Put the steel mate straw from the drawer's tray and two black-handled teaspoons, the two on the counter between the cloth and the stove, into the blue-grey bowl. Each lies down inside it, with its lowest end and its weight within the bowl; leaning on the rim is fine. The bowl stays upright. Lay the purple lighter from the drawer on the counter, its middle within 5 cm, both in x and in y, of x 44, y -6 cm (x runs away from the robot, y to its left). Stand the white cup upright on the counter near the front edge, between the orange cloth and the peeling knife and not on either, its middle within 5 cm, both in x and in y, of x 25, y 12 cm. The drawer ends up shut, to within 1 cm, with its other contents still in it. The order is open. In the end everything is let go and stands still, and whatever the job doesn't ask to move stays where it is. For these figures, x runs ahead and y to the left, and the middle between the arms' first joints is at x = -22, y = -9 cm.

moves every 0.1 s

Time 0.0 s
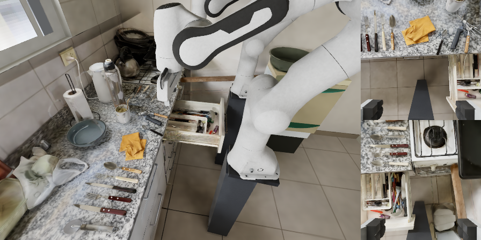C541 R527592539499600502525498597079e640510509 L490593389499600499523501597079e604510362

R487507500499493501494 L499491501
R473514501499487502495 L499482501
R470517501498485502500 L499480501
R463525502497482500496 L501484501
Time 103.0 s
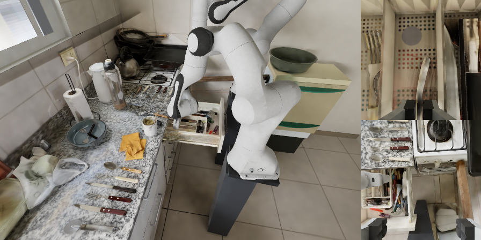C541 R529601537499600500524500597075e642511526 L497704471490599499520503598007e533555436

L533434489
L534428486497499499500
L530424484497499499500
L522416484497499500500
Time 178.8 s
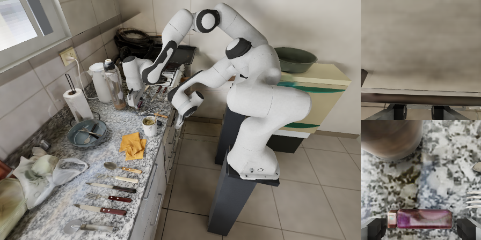C541 R434668481503600500518500598077e531557513 L488705477445583509515500599026e576583451

L480504507500503502500
L484504507501502502500
L487504506500502502500
L490504506500503502500
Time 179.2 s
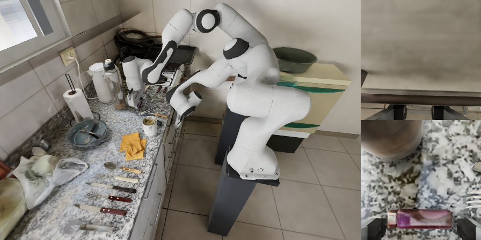C541 R434668481503600500518500598077e531557513 L486705477445583509515500599026e573583451

L491504506500503502500
L491504506500503502500
L491504506500503502500
L492504506500503502500
L492504505500503502500
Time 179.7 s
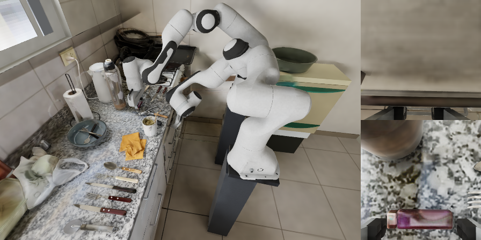C541 R434668481503600499518500598077e530557513 L485706478445583509517501599026e573584451

L493502505
L495500504
R500500500 L500500500500500500500
L500500500
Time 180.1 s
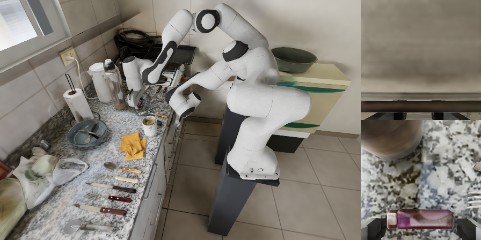C541 R434668481503600499518500598077e531557514 L485707478444582509518501598026e573586451

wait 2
R503485501 L509498498
R506471502 L518497497
R509462503 L523496496
R518454509 L534492494500500500510
R530451515502501499500 L543489491500500500510
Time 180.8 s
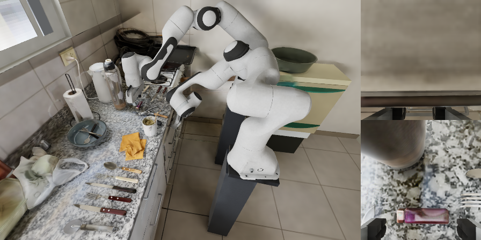C541 R433661481500600498519502598077e532553515 L487707478444582509519502598032e575586451

R537455518502501498500 L546487489500499500508
R545459523502502498500 L551481488501498499522
R549463527502502498500 L553475486502497499522
R548468527502502499500 L551473485502496498512
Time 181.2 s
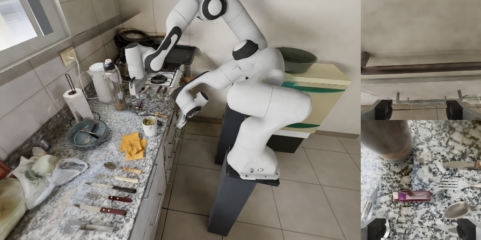C541 R440651486501600498520501598077e538541517 L495704478442581510521503598058e585585450

R550469528 L553469484502496497519e540456489
R549470527502502500500 L553468483501496496519
R548471525 L552469481500497496512
R540477519501502500500 L545476481499497496500
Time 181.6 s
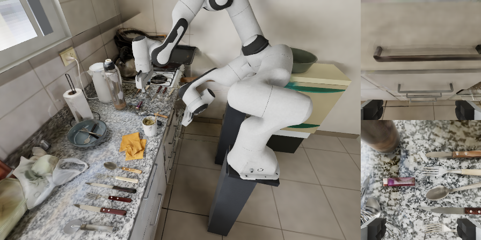C541 R448644492501600499521501598077e545531520 L504698477442581511520500598078e594579448

R536479517 L536483482499497496500
R532482515501502500500 L528489483498498497500
R530484515 L522492484498498497500
R528485514 L520494485498498497500
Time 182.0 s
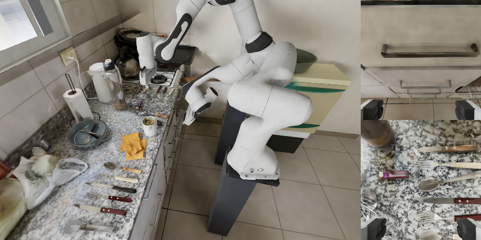C541 R454640496501600499522501597077e550526521 L507696476442581511519500598078e596576447

R526486512 L520494487498498497500
R524487511 L521494487498499497500
R523487510501502501500 L520494488499498497500
R522488510 L516494490499498497500
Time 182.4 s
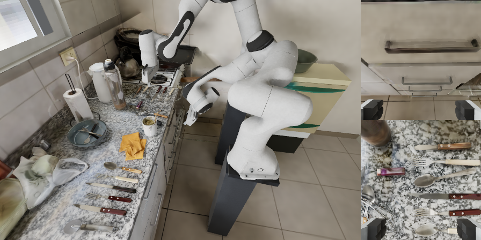C541 R456638497500600499523501597077e553523521 L510695474443582510519501598078e597574446

R522488510 L510494493
R521489510 L504496496
R519490508 L499498499
R517491507 L497501500
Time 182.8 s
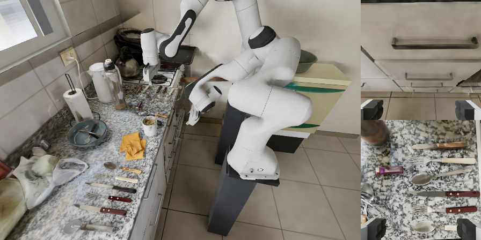C541 R458637499500600499523501597077e555522521 L513693472445583509518502598078e598569445

R515493505 L496503501
R514494505 L496503502
R514494505 L496503502
R514494505 L496503502
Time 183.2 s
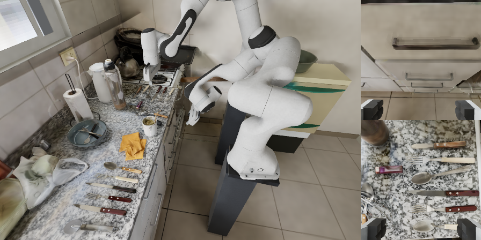C541 R459637499500600499524501597077e556521521 L512693472445583508517502599078e598569445

R513494505 L497503502
R510495504 L498503503
R506497502 L499503503
R503499501 L499503503
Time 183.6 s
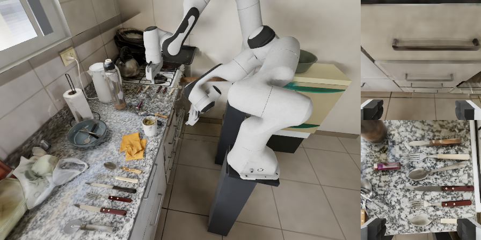C541 R462635500500600500524500597077e559519521 L512693472445583509517501599078e597569446

L499503502
R498503500 L499504500
R497503500 L499503499
R497502500 L499503499
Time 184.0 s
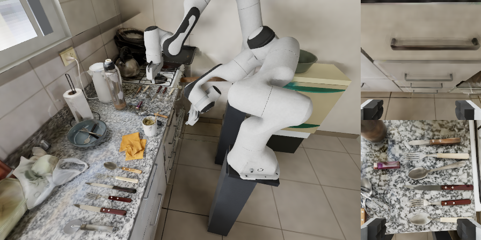C541 R463635500500600500524500597077e559518521 L512694473445583509517501598078e597570446

R497502500 L500502500
R497502500
R497502500
R497502500
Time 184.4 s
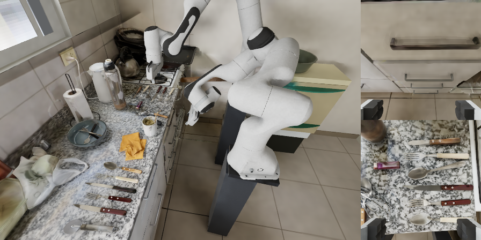C541 R463635500500600500524500597077e559518521 L512694473444583509518502598078e597571446

R497502499
R497502499
R497502499
R497502499
R497502499
R497502499
R497501499
R498501499
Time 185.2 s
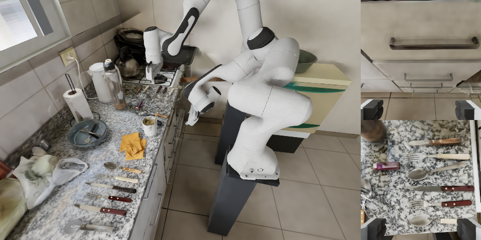C541 R462635500500600500524500597077e558519521 L512694473445583509518502598078e597571446

hold
hold
hold
hold
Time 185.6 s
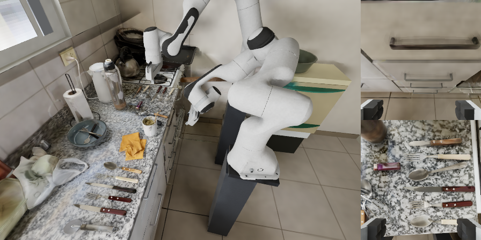C541 R462636500500600500524500597077e558519521 L512694473445583509518501598078e597571446

hold
hold
hold
hold
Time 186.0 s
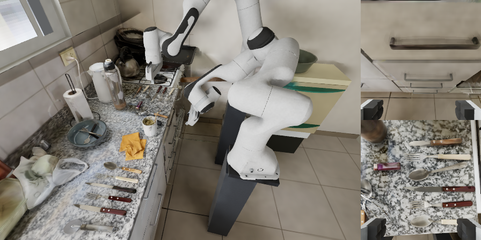C541 R462636500500600500524500597077e558519521 L512694473445583509518501598078e597571446

done
